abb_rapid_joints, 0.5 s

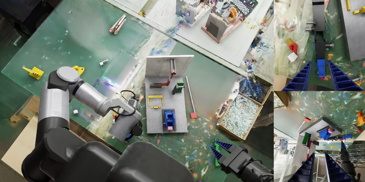R joints 0 -54 -12 -113 -97 76 21, 319 -225 208, 25 65 -72, -96 23 -12, 27. L joints -51 49 -75 -131 43 90 -24, 219 130 63, 15 6 -99, 35 -94 0, 44. Camera 118 25 1130, 24 15 -96, 53 -85 0
T_ROB_R: MoveAbsJ [0.2,-53.7,-12.0,-112.8,-97.3,76.4,20.9], vmax, fine, tool0;
T_ROB_R: g_MoveTo 27.2;
T_ROB_L: MoveAbsJ [-50.6,49.3,-74.8,-130.7,43.0,90.3,-23.5], vmax, fine, tool0;
T_ROB_L: g_MoveTo 44.0;

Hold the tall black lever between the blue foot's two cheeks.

T_ROB_R: g_MoveTo 28.2;
T_ROB_L: MoveAbsJ [-55.5,54.7,-64.3,-125.3,66.4,87.4,-11.5], vmax, fine, tool0;
T_ROB_L: g_MoveTo 47.9;
